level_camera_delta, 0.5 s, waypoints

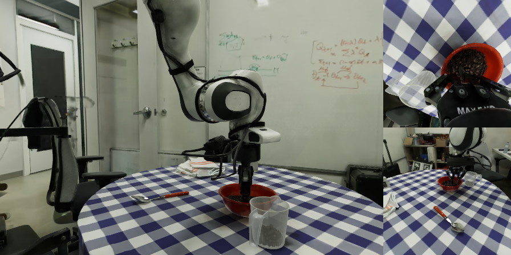R 144 252 603, 0 100 -1, 23 1 97, 19. Camera 294, 0 8 100, 100 0 0

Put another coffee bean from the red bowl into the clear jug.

R500512503501500500499
